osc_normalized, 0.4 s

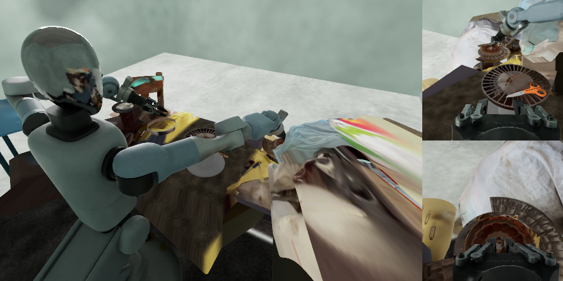R 853 -471 48, 63 -25 -73, -38 -93 -1, 14. L 503 102 241, 41 -76 -50, -88 -48 0, 42. Camera -319 -633 841, 71 40 -58, 49 -87 0

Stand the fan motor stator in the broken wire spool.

[0.007, -0.002, 0.015, 0.004, -0.010, -0.004, 0.21, -0.003, -0.035, -0.006, 0.026, 0.002, -0.065, 0.19]
